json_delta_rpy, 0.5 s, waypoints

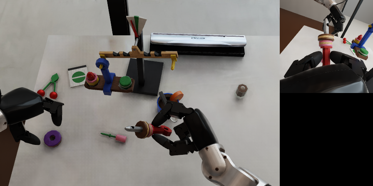R 260 -40 97, 9 96 -26, 95 0 32, 14, tips -12 67 124, -12 90 121, -48 37 56. L 287 203 48, -35 -36 -86, 72 -70 0, 45, tips 25 58 123, 28 112 129, 51 42 48. Camera -3 -26 708, 50 2 -87, -2 -100 -4

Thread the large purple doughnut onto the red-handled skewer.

{"right": {"position": {"x": 0.0, "y": 0.0, "z": 0.1}, "rotation": {"roll": -0.1, "pitch": 0.1, "yaw": 0.0}, "grip": 0.00, "thumb": {"thumb_x": 0.0, "thumb_y": 0.2, "thumb_z": -0.1}, "index": {"index_x": -0.1, "index_y": 0.2, "index_z": 0.1}}, "left": {"position": {"x": -2.9, "y": -3.8, "z": -23.6}, "rotation": {"roll": 0.3, "pitch": 0.1, "yaw": 0.4}, "grip": 0.59, "thumb": {"thumb_x": 0.5, "thumb_y": -1.7, "thumb_z": 0.1}, "index": {"index_x": 0.4, "index_y": 1.9, "index_z": 0.2}, "middle": {"middle_x": 0.0, "middle_y": 0.0, "middle_z": -0.1}}}
